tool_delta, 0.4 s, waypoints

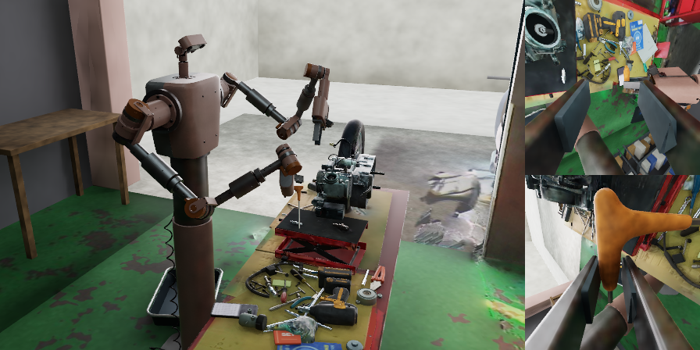R 104 665 1677, 12 73 67, -5 68 -73, 18. L 217 512 1814, -16 82 -55, -26 -57 -78, 41. Camera 1049, 0 34 94, 100 0 0

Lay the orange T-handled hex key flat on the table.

R422602517474482460486 L500501501500500500499
